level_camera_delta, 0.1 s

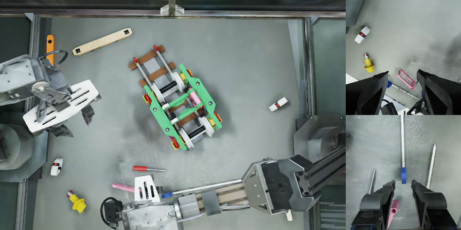R -24 796 -134, 23 97 4, 15 1 -99, 29. L -217 652 54, -1 96 -28, 81 17 56, 36. Camera 845, 1 99 13, 100 -1 0

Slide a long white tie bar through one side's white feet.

R505517501501500497499 L500500500500500500501
